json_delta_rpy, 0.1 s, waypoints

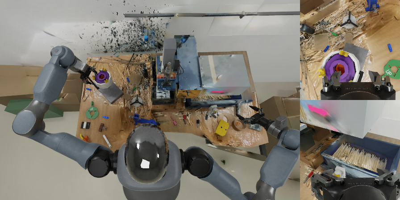R 294 -572 282, 70 40 -60, 49 -87 -2, 103. L 514 354 298, 7 -20 -98, -89 44 -16, 68. Camera -16 -15 1283, 36 1 -93, -1 -100 -1

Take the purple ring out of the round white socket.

{"left": {"position": {"x": 8.0, "y": -0.1, "z": 2.0}, "rotation": {"roll": 1.5, "pitch": 0.3, "yaw": -2.2}}}
